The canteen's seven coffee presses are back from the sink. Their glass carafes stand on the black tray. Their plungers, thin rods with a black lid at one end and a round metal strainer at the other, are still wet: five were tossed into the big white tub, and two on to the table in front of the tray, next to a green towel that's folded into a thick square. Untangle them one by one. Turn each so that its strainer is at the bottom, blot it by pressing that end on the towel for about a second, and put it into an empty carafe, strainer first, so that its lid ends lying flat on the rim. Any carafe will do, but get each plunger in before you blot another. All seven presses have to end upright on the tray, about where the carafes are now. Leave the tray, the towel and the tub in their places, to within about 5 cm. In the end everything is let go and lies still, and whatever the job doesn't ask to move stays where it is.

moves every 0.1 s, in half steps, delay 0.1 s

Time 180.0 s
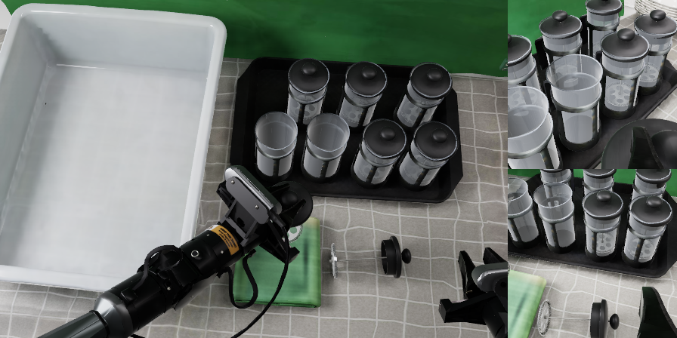C565 R571680302491552585599499511026 L516695332568538563567502426026

L500414578496488500490
L493428587496486500490
L488440597496482500490
L484482598496482502490
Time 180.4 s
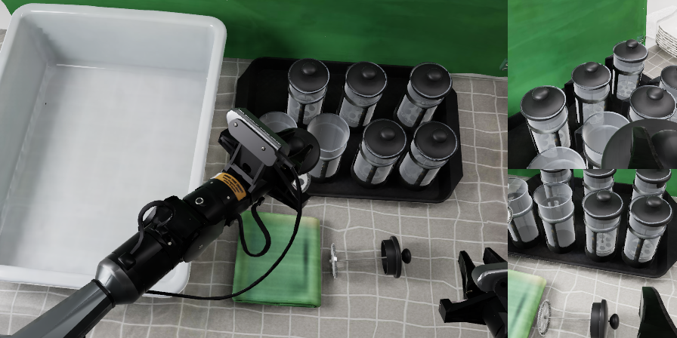C565 R571680302491552585599499511026 L517678345564535568572502431026

L483514588496484502490
L486534573496486502490
L489538561496490500490
L492526545498492498490
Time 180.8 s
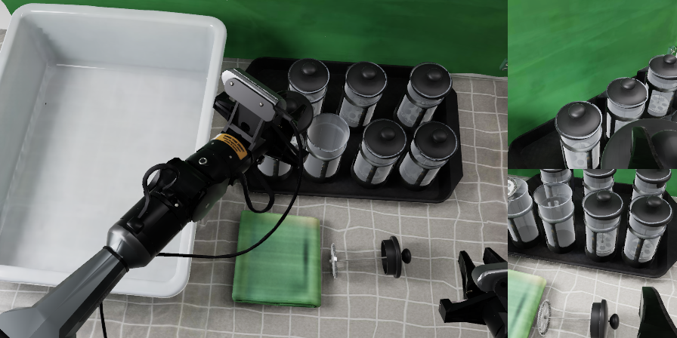C565 R571680302491552585599499511026 L514677358558537572577502437026

L493520539500494498490
L495514535502494498490
L495514535502494498490
L495514533500494498490
